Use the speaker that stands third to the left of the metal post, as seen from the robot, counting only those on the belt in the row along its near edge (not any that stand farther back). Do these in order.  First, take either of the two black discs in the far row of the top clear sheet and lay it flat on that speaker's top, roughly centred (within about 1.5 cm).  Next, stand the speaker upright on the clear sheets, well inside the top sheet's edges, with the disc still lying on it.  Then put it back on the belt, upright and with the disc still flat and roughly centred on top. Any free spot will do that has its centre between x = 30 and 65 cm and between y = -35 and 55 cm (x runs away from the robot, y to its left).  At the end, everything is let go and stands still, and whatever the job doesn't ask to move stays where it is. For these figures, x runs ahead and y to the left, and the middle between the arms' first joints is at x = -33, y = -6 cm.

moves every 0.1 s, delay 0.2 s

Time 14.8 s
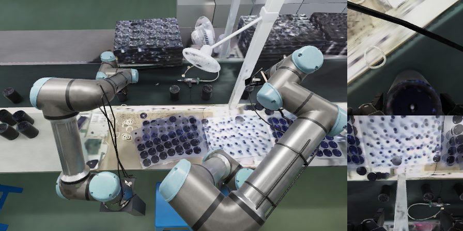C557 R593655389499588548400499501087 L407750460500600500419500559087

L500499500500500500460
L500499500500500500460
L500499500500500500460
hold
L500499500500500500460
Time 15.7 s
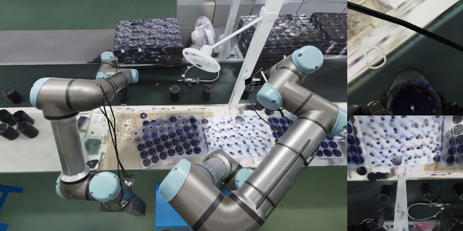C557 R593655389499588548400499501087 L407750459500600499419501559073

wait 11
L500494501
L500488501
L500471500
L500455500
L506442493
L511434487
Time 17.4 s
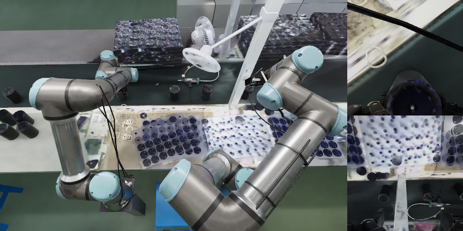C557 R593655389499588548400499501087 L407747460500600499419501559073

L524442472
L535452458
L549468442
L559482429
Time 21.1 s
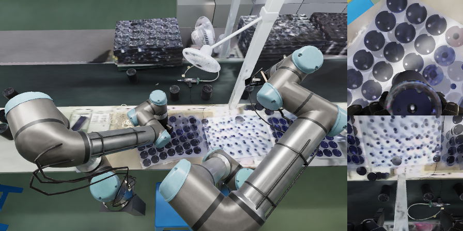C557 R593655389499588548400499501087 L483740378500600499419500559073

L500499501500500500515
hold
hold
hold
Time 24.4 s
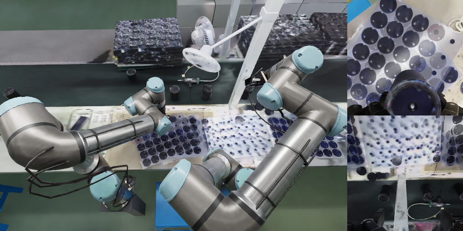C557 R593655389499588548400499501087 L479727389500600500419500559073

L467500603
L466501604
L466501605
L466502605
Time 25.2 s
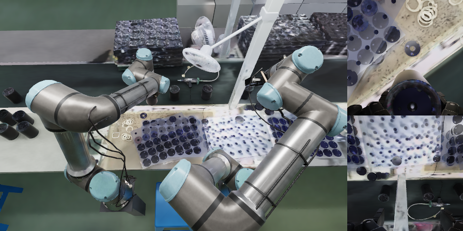C557 R593655389499588548400499501087 L463726437500600500419500559073

L479547562
L485556542
L491560527
L495553515
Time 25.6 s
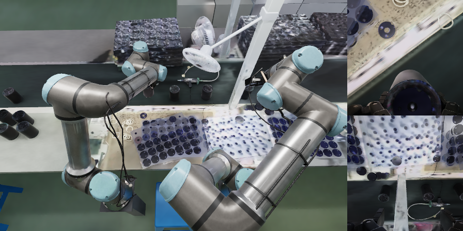C557 R593655389499588548400499501087 L456732456500600500419500559073

L497545508
L498534503
L498525501
L499517500
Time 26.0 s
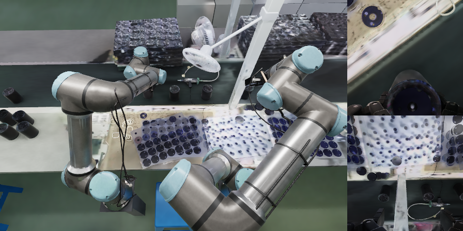C557 R593655389499588548400499501087 L454745461500600500419500559073

L499511500
L499507500
L499505500
L499503500
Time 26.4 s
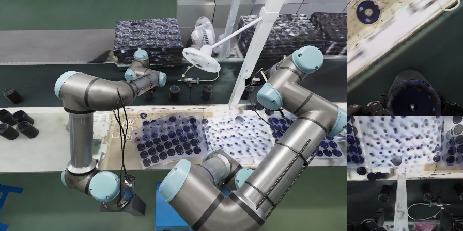C557 R593655389499588548400499501087 L454749461500600500419500559073

L499502500
hold
hold
hold
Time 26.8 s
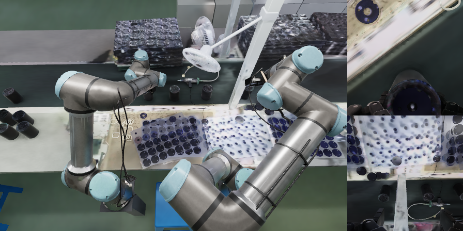C557 R593655389499588548400499501087 L454750461500600500419500559073

L501500500500500500515
L501499500500500500515
L501499500500500500515
L501499500500500500515
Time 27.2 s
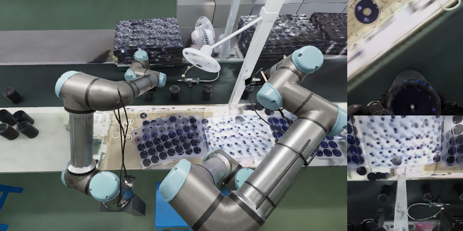C557 R593655389499588548400499501087 L454750461500600500419500559073

L501492500500500500515
L500485500
L500466500
L500449500
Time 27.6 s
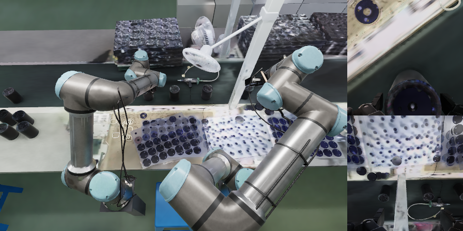C557 R593655389499588548400499501087 L454750461500600500419500559087

L500440500
L500436500
L500445500
L500455500
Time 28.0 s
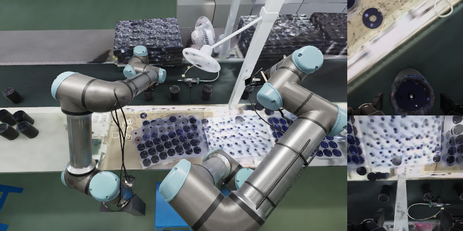C557 R593655389499588548400499501087 L454740461500600500419500559087

L500470500
L500481500
L500489501
L500493501
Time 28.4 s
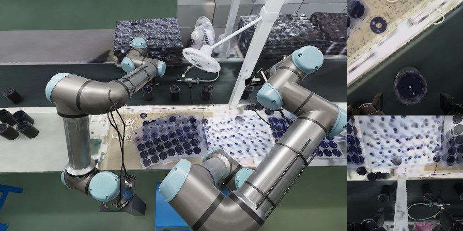C557 R593655389499588548400499501087 L454729461500600500419500559087

L500496501
L500497500
hold
hold
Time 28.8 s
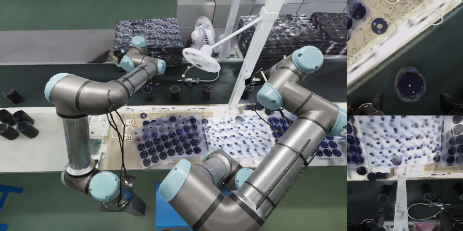C557 R593655389499588548400499501087 L454727461500600500419500559087

hold
hold
hold
hold
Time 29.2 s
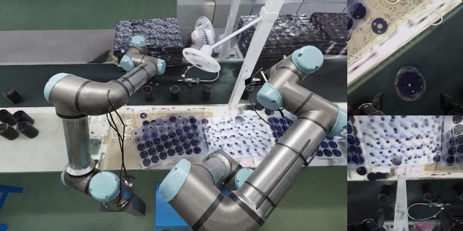C557 R593655389499588548400499501087 L454727461500600500419500559087

hold
hold
hold
hold
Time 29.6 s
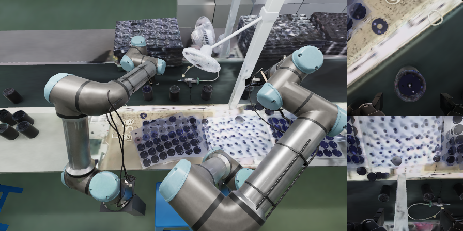C557 R593655389499588548400499501087 L454727461500600500419500559087

hold
hold
hold
hold
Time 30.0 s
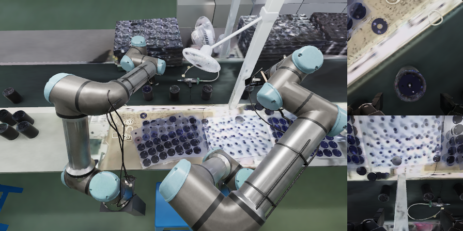C557 R593655389499588548400499501087 L454727461500600500419500559087

hold
hold
hold
hold
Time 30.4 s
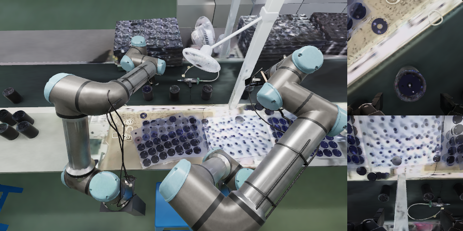C557 R593655389499588548400499501087 L454727461500600500419500559087

done
